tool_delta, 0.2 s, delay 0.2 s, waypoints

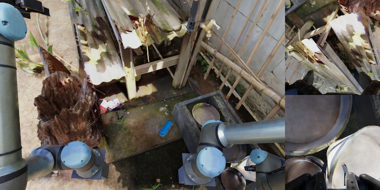R 666 1110 173, -7 99 16, 100 6 4, 31. L -373 314 557, 32 68 66, -95 24 21, 88. Camera 1269, -1 83 55, 100 1 0

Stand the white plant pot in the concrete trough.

R502498441501500500499 L500500500500500500500
